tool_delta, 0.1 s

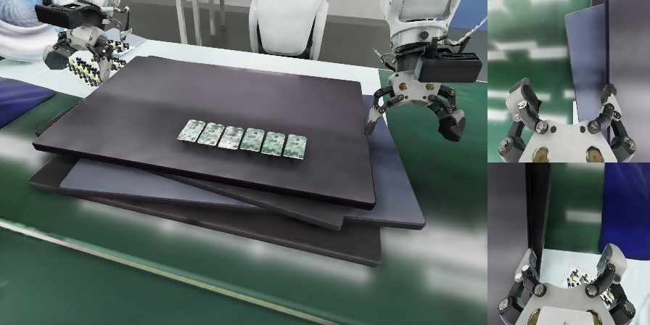R -361 303 587, -26 73 -63, -96 -14 24, 119. L 283 306 382, -6 74 -67, -96 14 24, 118. Camera 364, 1 68 73, 100 -1 0

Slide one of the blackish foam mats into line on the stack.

R489495491499500502501 L510514506496501502502
